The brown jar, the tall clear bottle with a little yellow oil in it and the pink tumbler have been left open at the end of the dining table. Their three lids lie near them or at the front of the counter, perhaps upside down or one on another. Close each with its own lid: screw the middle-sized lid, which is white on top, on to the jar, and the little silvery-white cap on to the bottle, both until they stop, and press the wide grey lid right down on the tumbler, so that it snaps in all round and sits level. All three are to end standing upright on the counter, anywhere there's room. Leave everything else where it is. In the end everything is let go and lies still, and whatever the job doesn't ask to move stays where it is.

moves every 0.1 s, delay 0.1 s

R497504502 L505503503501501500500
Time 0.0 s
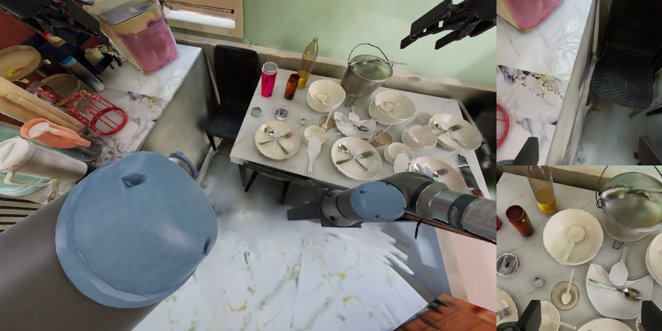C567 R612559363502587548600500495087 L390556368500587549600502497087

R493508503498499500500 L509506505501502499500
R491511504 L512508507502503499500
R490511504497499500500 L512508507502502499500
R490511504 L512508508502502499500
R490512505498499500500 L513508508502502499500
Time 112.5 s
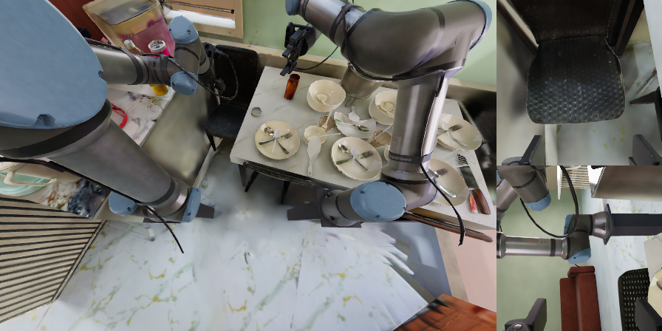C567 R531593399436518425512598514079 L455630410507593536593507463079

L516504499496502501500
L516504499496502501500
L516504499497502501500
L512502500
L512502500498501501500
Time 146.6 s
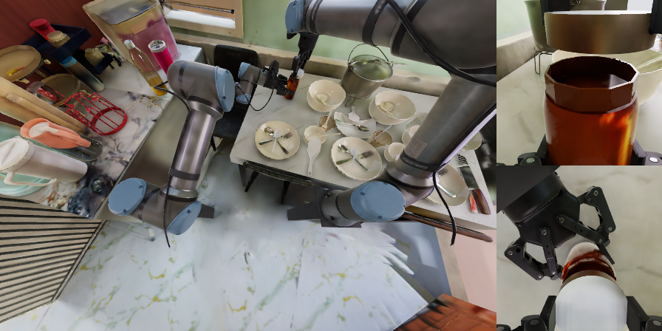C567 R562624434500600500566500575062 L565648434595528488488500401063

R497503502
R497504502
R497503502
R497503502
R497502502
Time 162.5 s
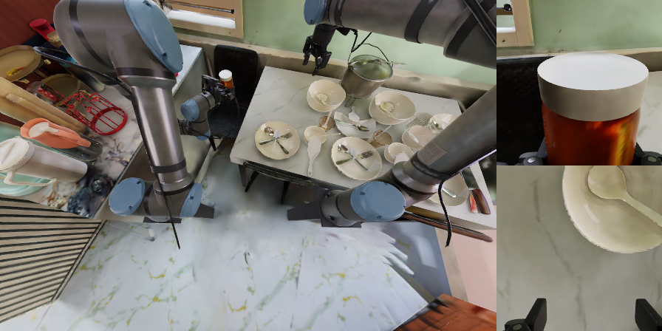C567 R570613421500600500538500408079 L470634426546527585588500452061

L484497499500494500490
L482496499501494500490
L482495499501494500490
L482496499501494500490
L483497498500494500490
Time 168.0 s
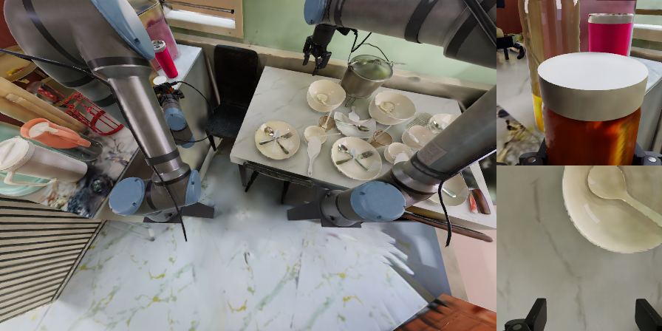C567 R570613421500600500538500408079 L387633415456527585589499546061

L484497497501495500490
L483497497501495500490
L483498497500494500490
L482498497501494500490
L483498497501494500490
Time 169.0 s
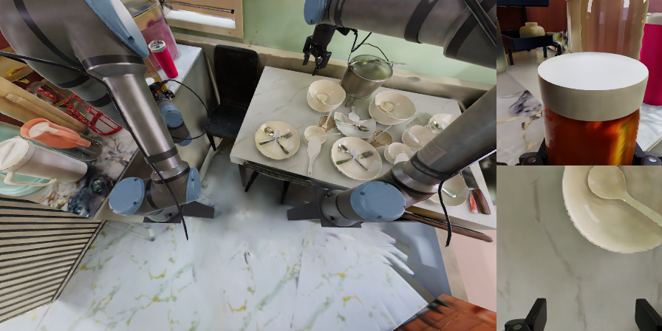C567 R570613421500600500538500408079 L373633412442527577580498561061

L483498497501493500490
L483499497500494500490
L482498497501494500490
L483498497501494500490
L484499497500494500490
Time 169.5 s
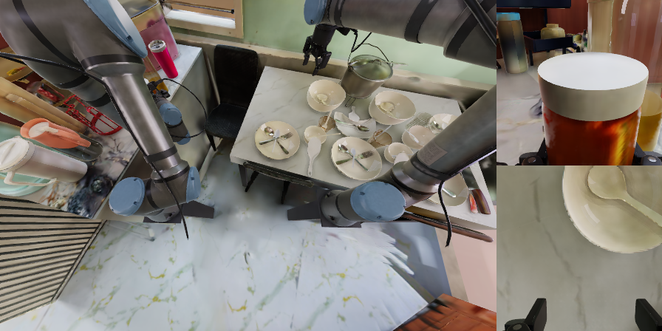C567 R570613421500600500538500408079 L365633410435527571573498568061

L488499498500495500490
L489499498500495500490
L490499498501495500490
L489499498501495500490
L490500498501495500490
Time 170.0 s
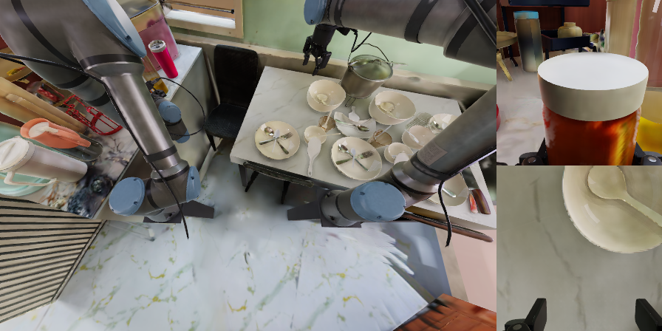C567 R570613421500600500538500408079 L360633409429527565567498574061

L490500498500496500490
L491501498500496500490
L492500499500497500490
L494499500501497500490
L496501500
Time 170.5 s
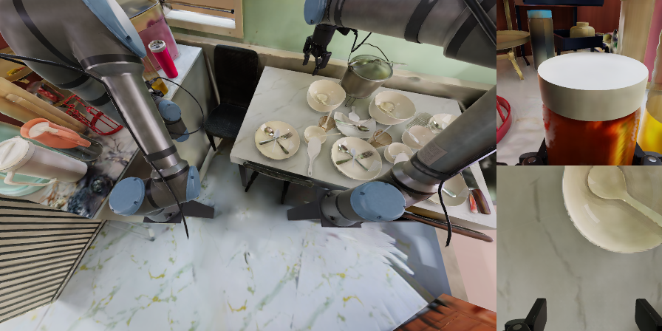C567 R570613421500600500538500408079 L356634408426527561563498578061

L498503500500498501490
L498504500
L499503500
L499502500501499500490
L499501500
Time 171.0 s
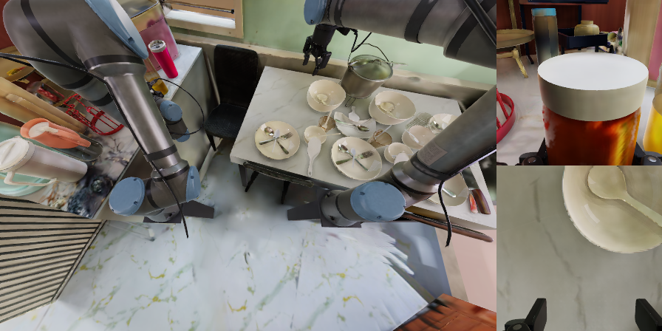C567 R570613421500600500538500408079 L356636408424527559562499579061

L499501501
hold
L499501501
hold
L500501500
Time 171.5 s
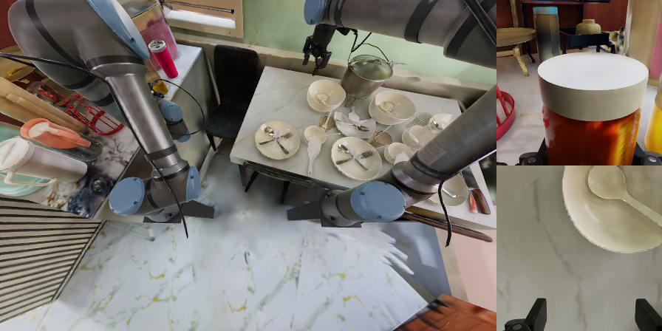C567 R570613421500600500538500408079 L356637408424527559561498579061

L500501501
L500502501
L500502501
L500503500
L500503500
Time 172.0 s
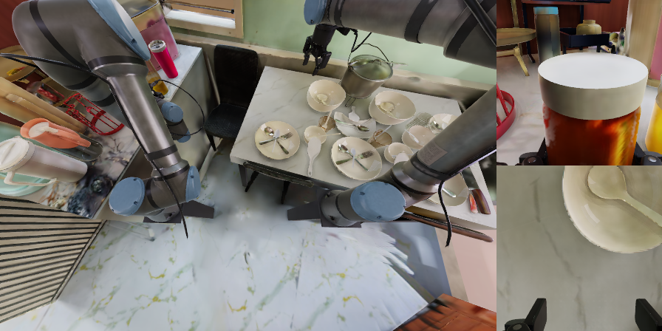C567 R570613421500600500538500408079 L355637408424526559561498579061

L500504500
L500505500
L500505500
L500505500
L500505500
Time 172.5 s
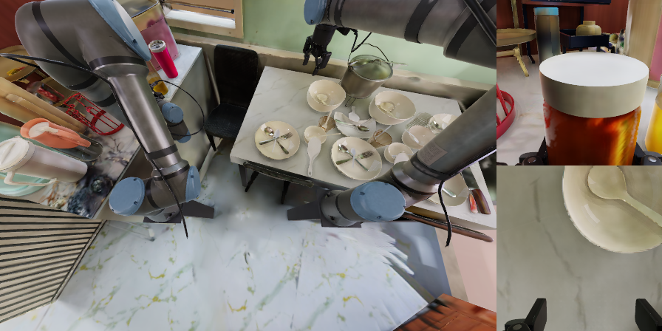C567 R570613421500600500538500408079 L355637408424526559561497579061

L500505500
L500505500
L500505500
L500504500
L500504500
L500504500
L501503500498500499521
L501502499498500499521
L501502499499500500521
L501498500501500500512
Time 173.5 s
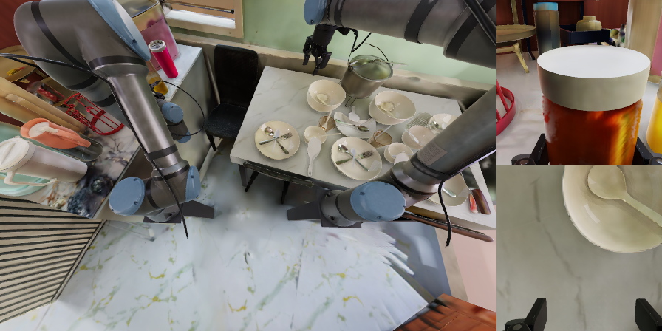C567 R570613421500600500538500408079 L356639407424527559561498579081

L505497497
L508496494
L512494491
L512493492
L513493491
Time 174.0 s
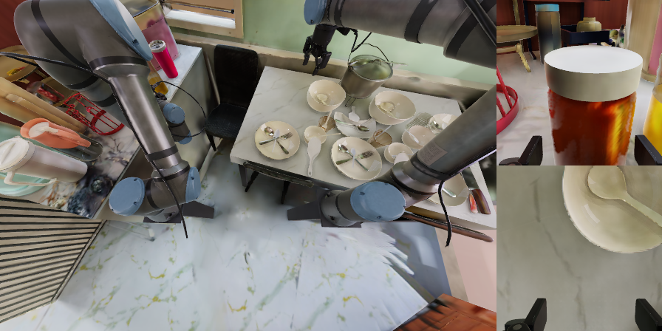C567 R570613421500600500538500408079 L359638405424527559561498579081

L515489489
L518485487
L520474485
L520466485
L516467488
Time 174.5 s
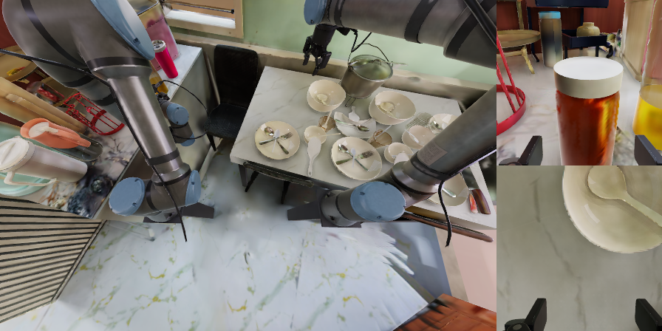C567 R570613421500600500538500408079 L367629398424527559561498579081

L512475492
L505488496
L502494499
hold
hold
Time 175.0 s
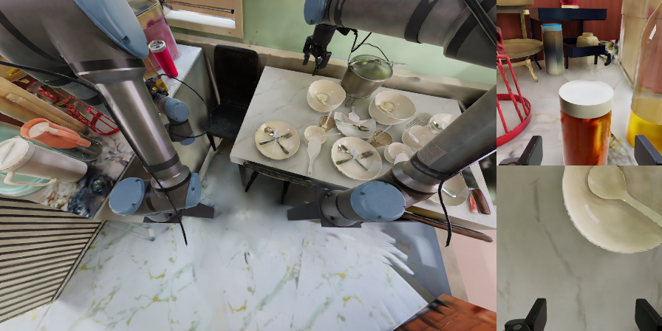C567 R570613421500600500538500408079 L370623396424527559561498579081

hold
hold
hold
hold
hold
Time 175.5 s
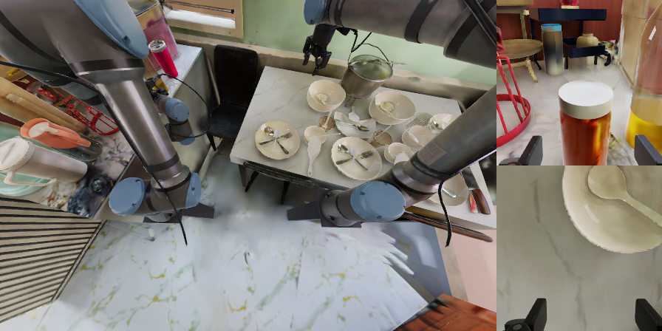C567 R570613421500600500538500408079 L370623397424527559561498579081

hold
hold
hold
hold
hold
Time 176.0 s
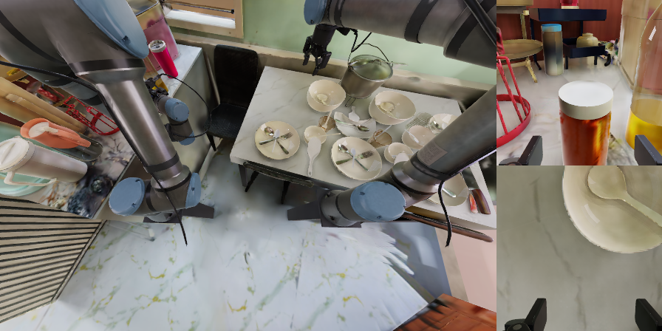C567 R570613421500600500538500408079 L370623397424527559561497579081

done
